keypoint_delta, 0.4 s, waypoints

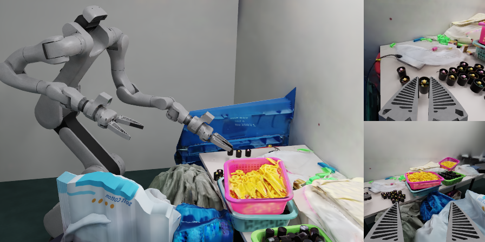R -198 623 1570, 88 36 -31, -33 -1 -94, 119. L 242 832 1881, 83 50 -26, -30 1 -95, 25. Camera 907, 0 34 94, 100 0 0

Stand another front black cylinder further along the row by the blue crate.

L499508514516500538499501528
